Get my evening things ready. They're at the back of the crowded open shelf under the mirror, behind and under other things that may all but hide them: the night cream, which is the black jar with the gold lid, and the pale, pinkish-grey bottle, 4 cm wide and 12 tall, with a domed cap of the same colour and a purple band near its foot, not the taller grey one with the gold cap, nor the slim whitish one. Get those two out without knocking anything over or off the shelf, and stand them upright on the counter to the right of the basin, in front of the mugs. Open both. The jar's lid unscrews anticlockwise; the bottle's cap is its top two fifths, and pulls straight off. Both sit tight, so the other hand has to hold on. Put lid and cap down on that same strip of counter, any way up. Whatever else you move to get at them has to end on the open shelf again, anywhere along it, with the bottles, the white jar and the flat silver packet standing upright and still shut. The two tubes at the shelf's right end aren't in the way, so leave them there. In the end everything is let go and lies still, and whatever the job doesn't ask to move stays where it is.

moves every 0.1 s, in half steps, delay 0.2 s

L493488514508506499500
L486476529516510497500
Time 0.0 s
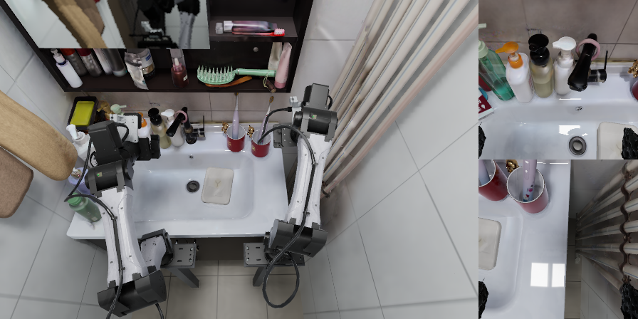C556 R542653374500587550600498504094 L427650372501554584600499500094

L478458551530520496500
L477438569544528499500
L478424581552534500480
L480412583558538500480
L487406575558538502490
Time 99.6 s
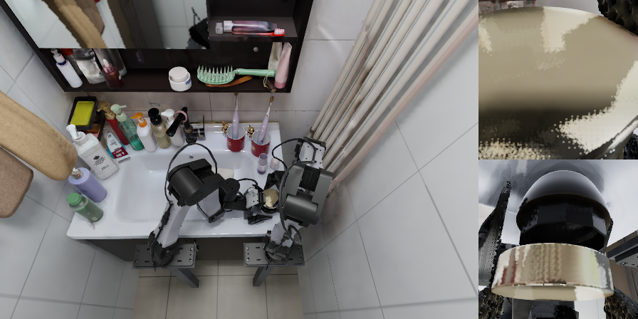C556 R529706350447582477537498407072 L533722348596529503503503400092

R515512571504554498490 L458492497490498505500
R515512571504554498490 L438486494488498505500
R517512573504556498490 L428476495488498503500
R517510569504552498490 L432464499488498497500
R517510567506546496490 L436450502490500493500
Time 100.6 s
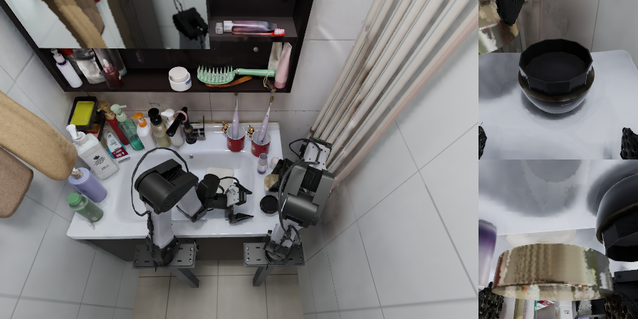C556 R533707367443582507482496402072 L514717348594533505504504400093

R509558541506504498490 L479480489486502495500
R508554531506502498490 L491486489486502495500
R504556524 L492484495486500495500
R501552518 L494482500488498495500
R499550510 L496482502488496495500
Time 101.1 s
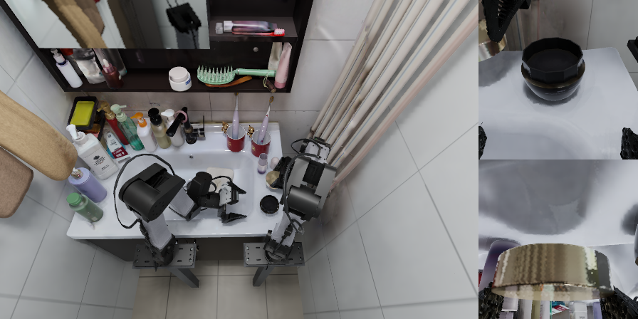C556 R535713374444582512477498403072 L509715346594533503502504400093

R497546508 L498482502490496495500
R496546504 L498490500490498497500
R496546504 L498496500490498497500
R494546504 L498498500494498500500
R496546504 L500500500
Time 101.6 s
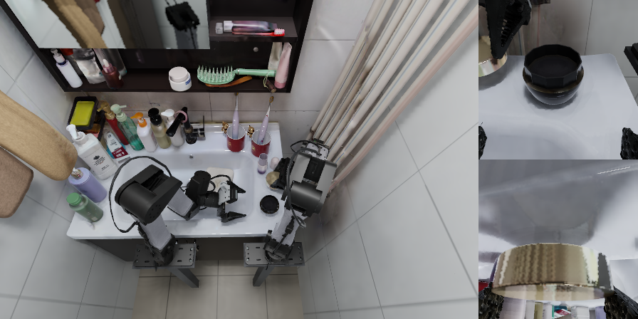C556 R536717375445582513476499403072 L508713346595531502502501400093

R494542502
R494536502
R494532502
R494530502
R494530500
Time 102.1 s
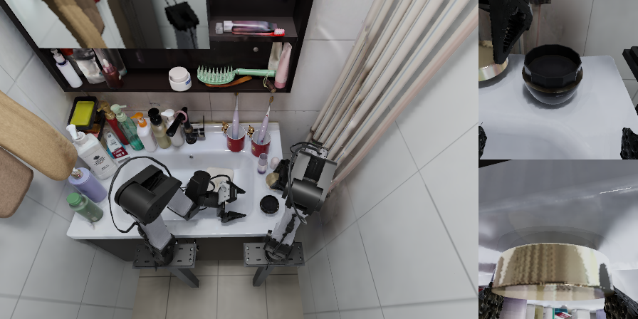C556 R536719375445582513476499403072 L508713346595531502503498400093

R492528499
R494524500
R496512504
R500504504
hold
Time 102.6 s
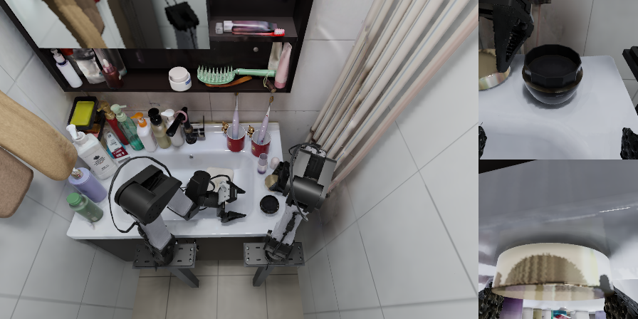C556 R535723375444582512477498403072 L508713346595531502503498400093

hold
hold
hold
R500500498500500500519
R500500498500500500519
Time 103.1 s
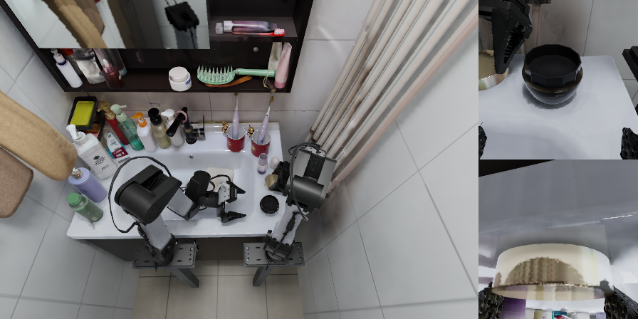C556 R535723375445582513477500403072 L508713346595531502503498400093

R500500498500500500517
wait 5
R500478500
R500458500
R500436500
R502416504
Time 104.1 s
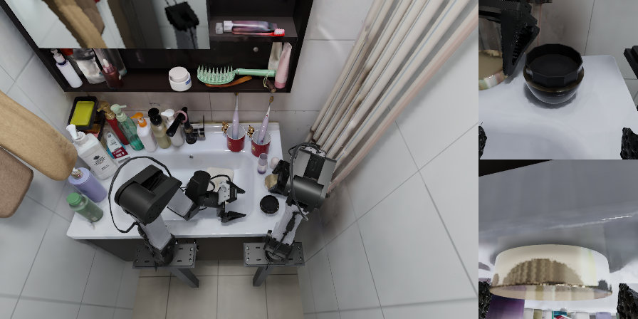C556 R535723375444582512477499403089 L508713347595531502503499400093

R503396508
R502388504
R500380496
R497374490
R497382486
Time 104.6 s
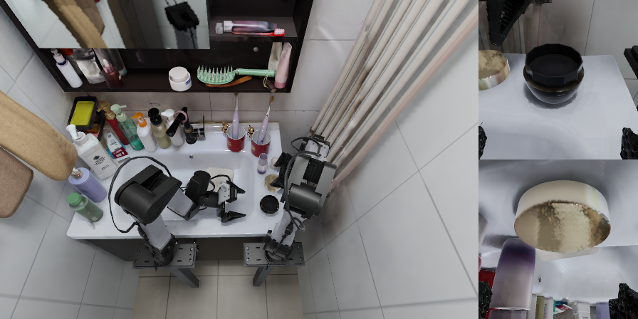C556 R536710377445582514477501403089 L508713347595531502503499400093

R495394484
R493428480494500502500
R493454481
R495470484
R499472490
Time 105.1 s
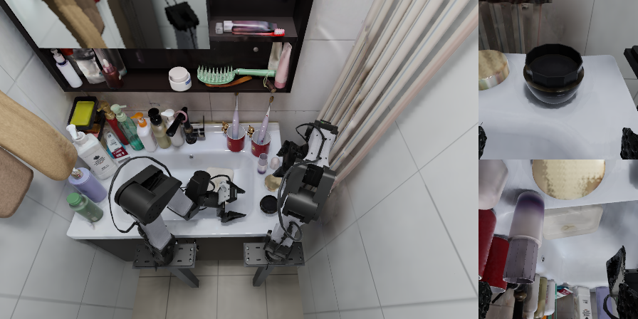C556 R536694377444582513477500403089 L508713347595531502503499400093

R500474494
R502474496
R502476498
R502484498
R500492498
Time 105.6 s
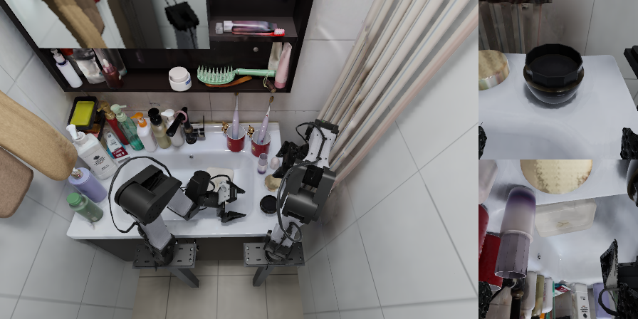C556 R535692376443582512477498403089 L508713347595531502503499400093

hold
hold
R504502502
R504502502
R502502502
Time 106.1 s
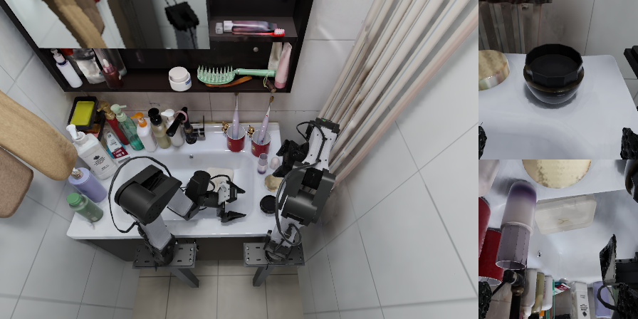C556 R535690375444582513477499403089 L508713347595531502503499400093

R502504500
R502504500
R502504500
R502504500
R502504500
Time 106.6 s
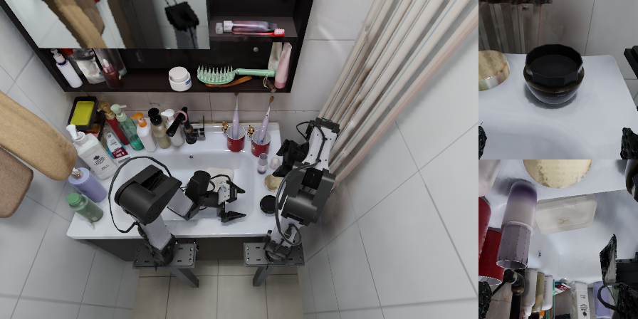C556 R535690375444582513477499403089 L508713347595531503503499400093

R502504500
hold
hold
hold
hold
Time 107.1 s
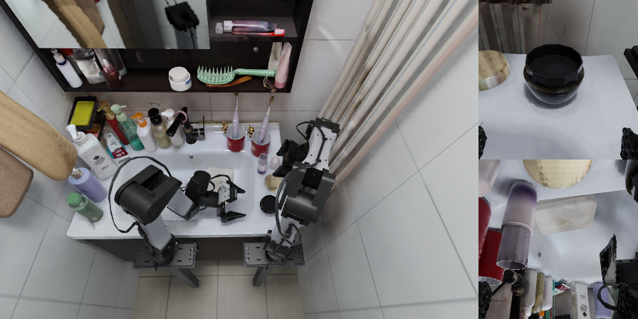C556 R535690375444582513477499403089 L508713347595531503503499400093

done
